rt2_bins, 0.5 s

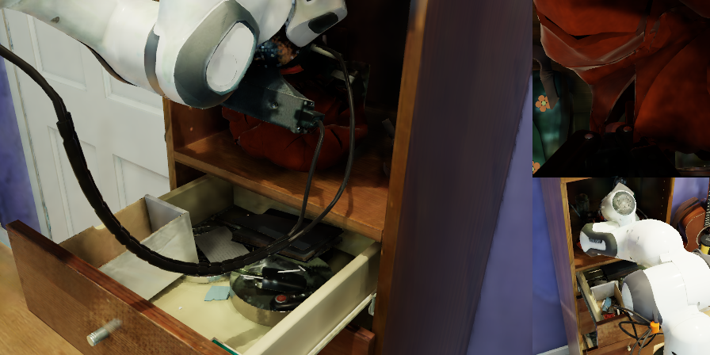R 774 15 64, 76 2 -65, -2 100 1, 43. Camera 183 -435 306, 63 64 -45, 71 -70 0

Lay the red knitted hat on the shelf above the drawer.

0 128 128 128 128 128 128 53
